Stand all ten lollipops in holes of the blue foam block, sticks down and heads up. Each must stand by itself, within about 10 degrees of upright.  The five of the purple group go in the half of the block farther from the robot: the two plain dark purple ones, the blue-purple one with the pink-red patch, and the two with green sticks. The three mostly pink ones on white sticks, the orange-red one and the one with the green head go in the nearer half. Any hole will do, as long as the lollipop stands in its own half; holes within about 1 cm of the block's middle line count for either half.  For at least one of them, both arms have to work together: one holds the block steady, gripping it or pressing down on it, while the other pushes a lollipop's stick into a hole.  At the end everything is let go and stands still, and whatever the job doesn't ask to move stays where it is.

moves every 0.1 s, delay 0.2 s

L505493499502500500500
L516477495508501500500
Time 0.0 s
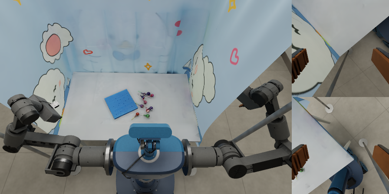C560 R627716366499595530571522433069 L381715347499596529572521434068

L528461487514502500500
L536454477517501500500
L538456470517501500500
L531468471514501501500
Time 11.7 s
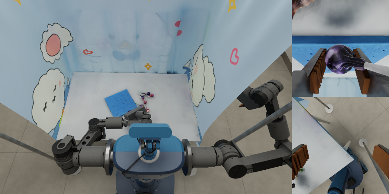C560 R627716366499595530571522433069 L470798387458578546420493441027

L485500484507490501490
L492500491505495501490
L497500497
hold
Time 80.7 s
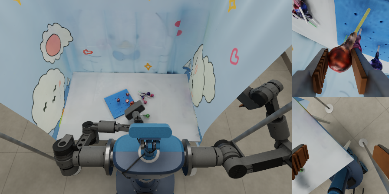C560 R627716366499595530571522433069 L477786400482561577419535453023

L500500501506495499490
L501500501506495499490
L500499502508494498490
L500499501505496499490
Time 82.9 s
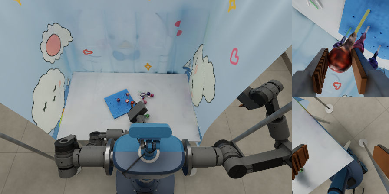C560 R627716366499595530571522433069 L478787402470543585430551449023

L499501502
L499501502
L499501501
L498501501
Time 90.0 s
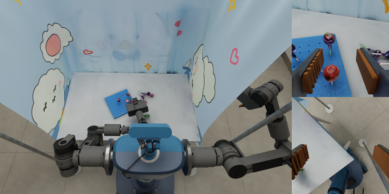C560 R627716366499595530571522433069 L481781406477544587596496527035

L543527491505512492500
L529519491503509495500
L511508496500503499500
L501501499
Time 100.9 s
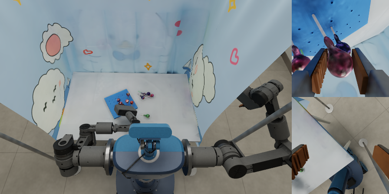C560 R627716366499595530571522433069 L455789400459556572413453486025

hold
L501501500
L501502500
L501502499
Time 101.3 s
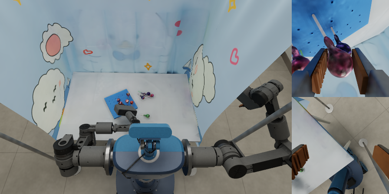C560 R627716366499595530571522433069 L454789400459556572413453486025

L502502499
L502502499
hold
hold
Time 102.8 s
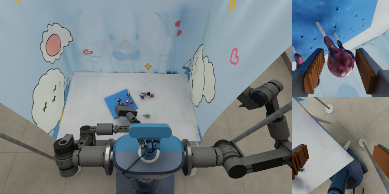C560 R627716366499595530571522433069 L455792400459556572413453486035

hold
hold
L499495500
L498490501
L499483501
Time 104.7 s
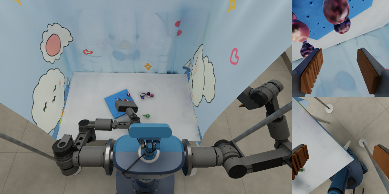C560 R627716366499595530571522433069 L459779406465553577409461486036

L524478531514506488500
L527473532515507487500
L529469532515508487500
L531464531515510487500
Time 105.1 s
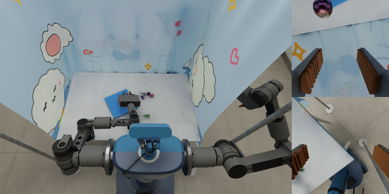C560 R627716366499595530571522433069 L469771418481543588403480488036

L534460529516512487500
L535458525516514488500
L537457520516516489500
L539457515515517491500
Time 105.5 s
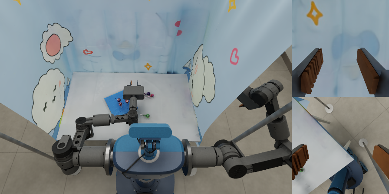C560 R627716366499595530571522433069 L483755431503523597400502502036

L539459509513518493500
L540463502512519494500
L539469497511520496500
L538475492509521499500
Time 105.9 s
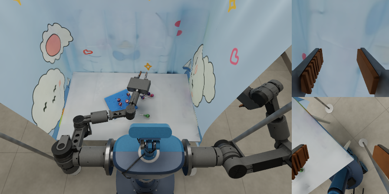C560 R627716366499595530571522433069 L500737436530500595406513530036

L536483488507521502500
L533492486505520504500
L530500484504519506500
L525509484502517508500
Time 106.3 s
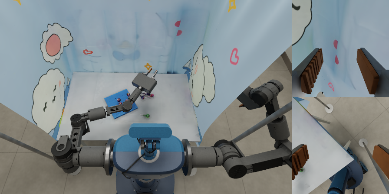C560 R627716366499595530571522433069 L517728432559489580420509560036

L520517484500516511500
L514523486499515512500
L508528488497513513500
L502533491497510515500
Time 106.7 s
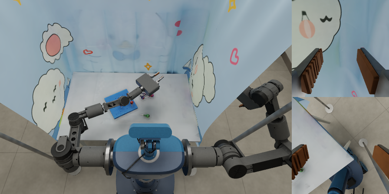C560 R627716366499595530571522433069 L527733425579497562438499579036

L497534493495508514500
L492536495495507514500
L488535497496505514500
L485533499494503513500
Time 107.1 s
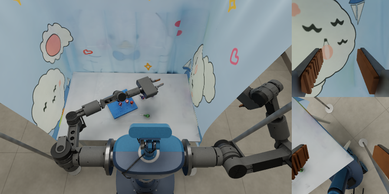C560 R627716366499595530571522433069 L528747421586517548452493588036

L484530501495502513500
L484526501496501511500
L484522501496501509500
L487517502497500507500
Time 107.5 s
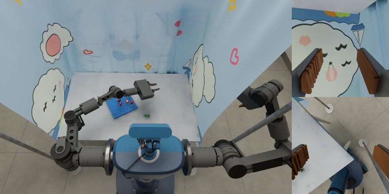C560 R627716366499595530571522433069 L522761420583537542458491590036

L490512502498500505500
L494507501499500503500
L498502500
hold
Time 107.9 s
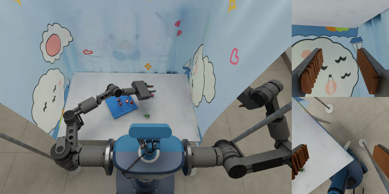C560 R627716366499595530571522433069 L517768421579546540459491591036

hold
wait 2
L501507502499500503500
L503525504496499509500
L503543506493496516500
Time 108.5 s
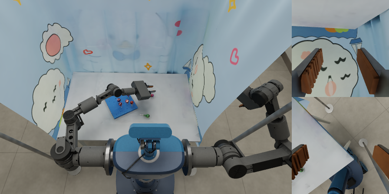C560 R627716366499595530571522433069 L516769421578548540459491591036

L498551508491494522500
L491549508492491523500
L487538505494490519500
L490522503496494513500
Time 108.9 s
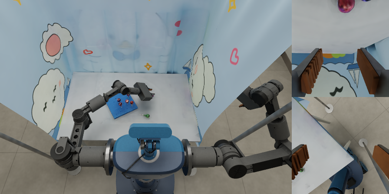C560 R627716366499595530571522433069 L515787424560570539454490588036

L496507501498498505500
hold
hold
hold
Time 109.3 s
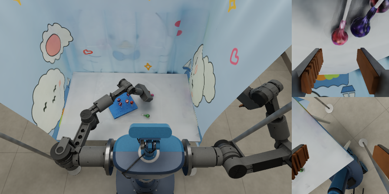C560 R627716366499595530571522433069 L512795425545580539449487585036

hold
L501505500500492497500
L502510501500485493500
L504509501500485492500
L505508500499484493500
L505508501499484493500
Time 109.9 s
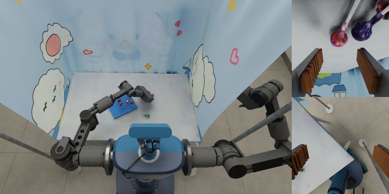C560 R627716366499595530571522433069 L512797426544577546436491576036

L505508501500485493500
L503509504500492496500
L505511505
L504508504
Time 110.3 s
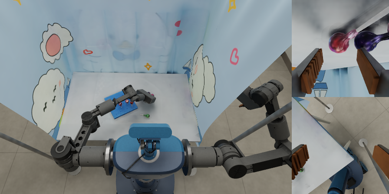C560 R627716366499595530571522433069 L514800427540573555420500560036

L503507503
L503507504
L503506503
L503504502
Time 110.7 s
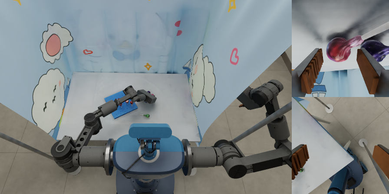C560 R627716366499595530571522433069 L515804429540573555419500559036

L502503501
L501502501
L501501501500500500474
L501500500500500500474
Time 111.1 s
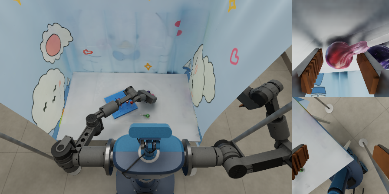C560 R627716366499595530571522433069 L516806430540573555419500559036

L500500499500500500486
L500500500500500500486
L501500500500500500486
L499495501
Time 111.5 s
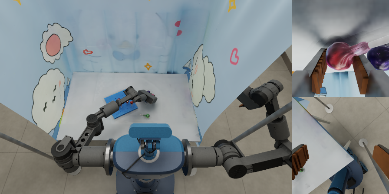C560 R627716366499595530571522433069 L516806430540573555419500559025

L498490502
L498481502
L499473501
L499469501
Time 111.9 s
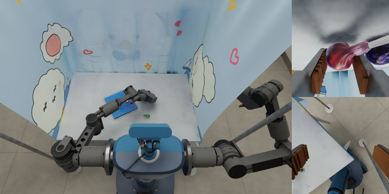C560 R627716366499595530571522433069 L516803430541573554420500559025

L500469500
L500482500491483487490
L499496501481465474490
L499500501479462472490
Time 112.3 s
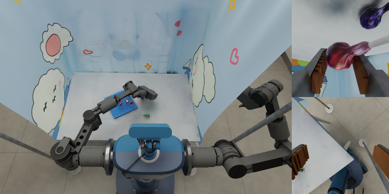C560 R627716366499595530571522433069 L516791430541573555416506554025

L500500500479462471490
L500500500489479484490
L500500500499497498490
hold
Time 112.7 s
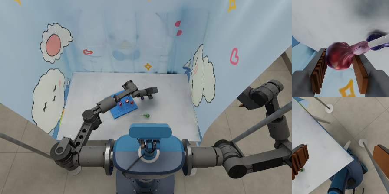C560 R627716366499595530571522433069 L516790430541573555413549498025

hold
hold
L499501497498499501490
L494504489496498503490
L488507479493496505490
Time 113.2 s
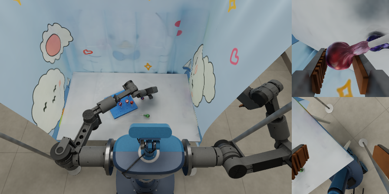C560 R627716366499595530571522433069 L516791430540574555413550496025

L480510471490494508490
L473509465489492511490
L466507462490490513490
L462503463492489513490
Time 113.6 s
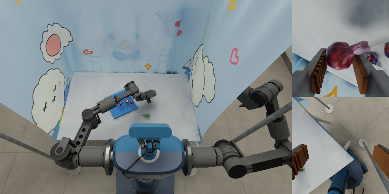C560 R627716366499595530571522433069 L509794420529583547410540484025

L459499465494489514490
L458496469495489514490
L463493474497491512490
L471493482499493509490
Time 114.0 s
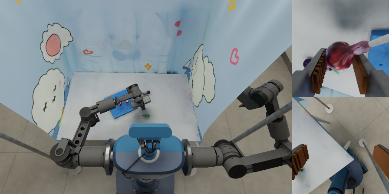C560 R627716366499595530571522433069 L492795404503592540408518465025

L482495490500495505490
L493498496
hold
hold
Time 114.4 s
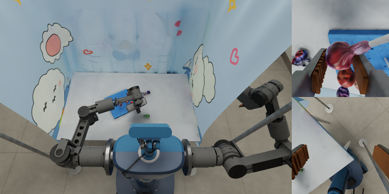C560 R627716366499595530571522433069 L482793397489592538410508456025

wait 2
L495503497500499502490
L482512487500495506490
L467519474501490511490
L456519466504487514490
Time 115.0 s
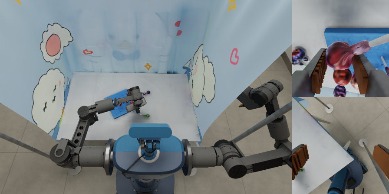C560 R627716366499595530571522433069 L479794396486592538411505454025

L452515463507485515490
L453508463510484513490
L457500464513485511490
L465495468513487508490
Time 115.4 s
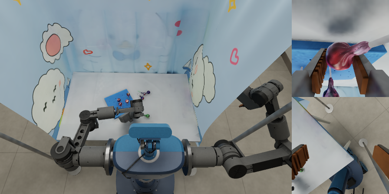C560 R627716366499595530571522433069 L460801381460583539424494436025

L475494475511490505490
L486495486507494503490
L495498495502498501490
hold
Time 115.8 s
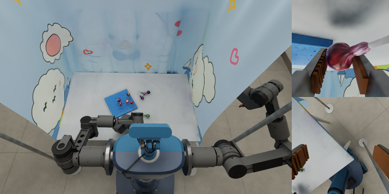C560 R627716366499595530571522433069 L447799370444571544437499422025

hold
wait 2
L500504500
L500507500
L499507500
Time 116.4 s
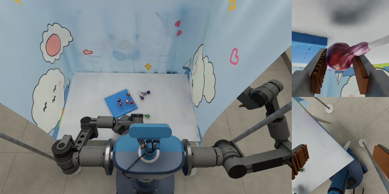C560 R627716366499595530571522433069 L446799369444570544438499422025

L499506500
L500505500
L500505500
L500505500
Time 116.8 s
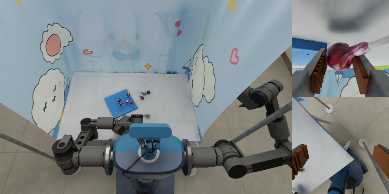C560 R627716366499595530571522433069 L446801369444570544438500421025

L500505500
L500504500
L500504500
L500503500
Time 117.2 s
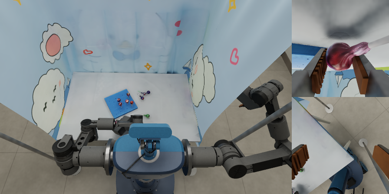C560 R627716366499595530571522433069 L446803369444570544438500422025

L500503500
L500503500
L500502500
L500501500500500500515
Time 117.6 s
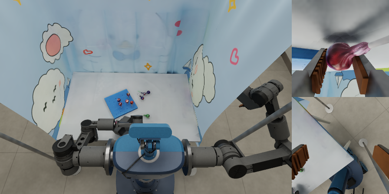C560 R627716366499595530571522433069 L446805369444570544438500421025

L500501500500500500515
L500500500500500500506
hold
hold
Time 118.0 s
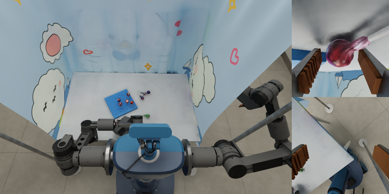C560 R627716366499595530571522433069 L446805369444570544438500421039

hold
L500500500495501495500
L501499500489502489500
L500499501488502487500
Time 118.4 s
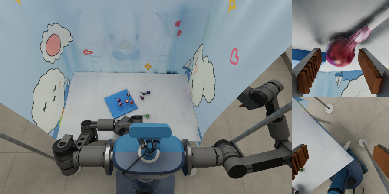C560 R627716366499595530571522433069 L446805369445571543438499422039

L500500500488501488500
L500500500487501488500
L500500500487502487500
L500500500488502487500
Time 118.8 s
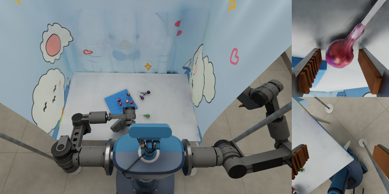C560 R627716366499595530571522433069 L447806368460587530435496424039

L500500500488501487500
L500500500488501487500
L499500501488501488500
L499500500487501488500
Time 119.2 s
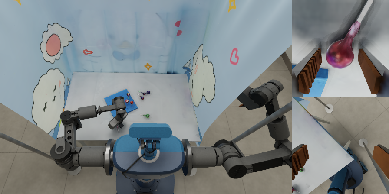C560 R627716366499595530571522433069 L447806368479597513432495427039

L500499500487501487500
L500500499489501488500
L500501498490500490500
L500501498492500493500
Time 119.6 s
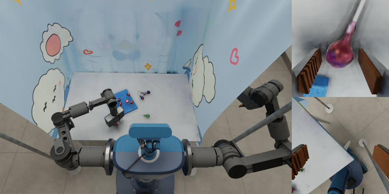C560 R627716366499595530571522433069 L448806368498600495428495431039

L501501498491501491500
L501500499488502488500
L500500500487501488500
L500500499488501488500
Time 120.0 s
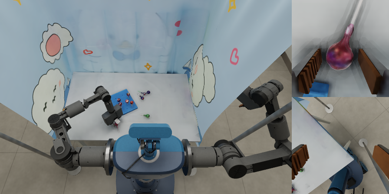C560 R627716366499595530571522433069 L448806367512597480426495433039

L501500498487501487500
L502499498487501488500
L502499498487501488500
L502499499487501487500
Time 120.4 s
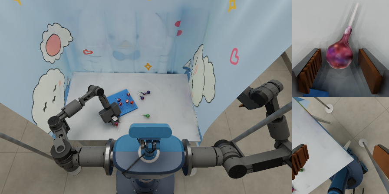C560 R627716366499595530571522433069 L448806367529588462423497436039

L502499499487502487500
L501499499487502488500
L501499499493500494500
hold
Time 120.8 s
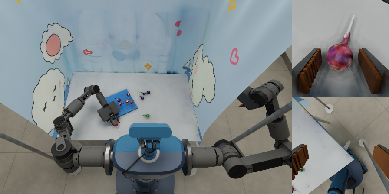C560 R627716366499595530571522433069 L448805367543572445421500439039

hold
hold
hold
L500501500498502499500
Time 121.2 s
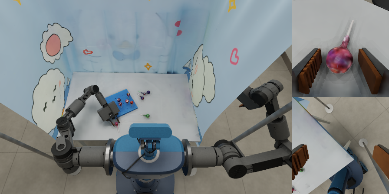C560 R627716366499595530571522433069 L449805366545568442421500439039

L500501500496504497500
L501500499498503498500
hold
L500500500500500500471
L500501500500500500471
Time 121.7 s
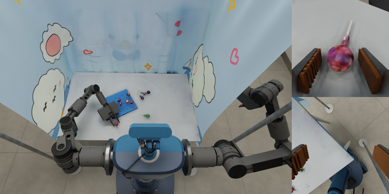C560 R627716366499595530571522433069 L449805367544566439419501442039

L500500500500500500486
L500500500500500500486
L500500500500500500486
L500494501
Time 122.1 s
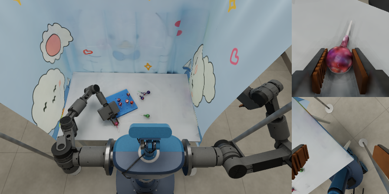C560 R627716366499595530571522433069 L449805367544566439419501442025

L499488502
L499473502
L500460501
L499455500
L499455500
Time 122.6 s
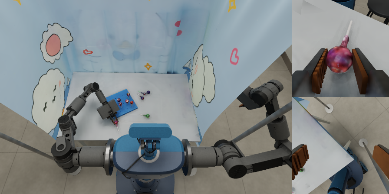C560 R627716366499595530571522433069 L449797367544565439419500442025

L500475501511516485490
L500495500521531471490
L500500499523534469490
L500500500523534468490
